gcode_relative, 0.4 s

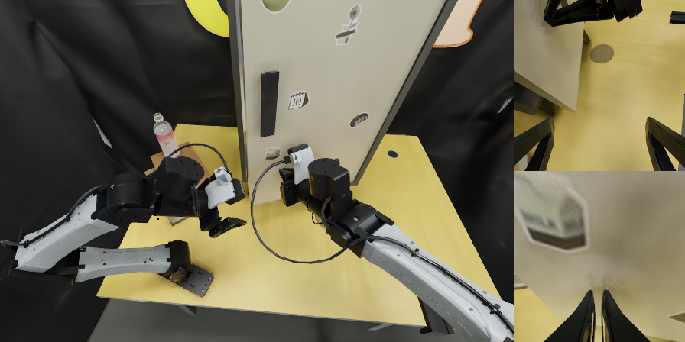R 275 98 300, 58 72 -37, 78 -63 0, 10. L 143 172 282, 58 -54 -61, -75 -64 -14, 84. Camera -111 1 781, 58 26 -77, 41 -91 0

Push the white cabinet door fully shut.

T1 G91 G1 X32.7 Y28.6 Z-0.1 A0.0 B0.0 C-2.4 S9.6
T2 G91 G1 X0.0 Y0.0 Z0.0 A0.0 B0.0 C0.0 S83.4
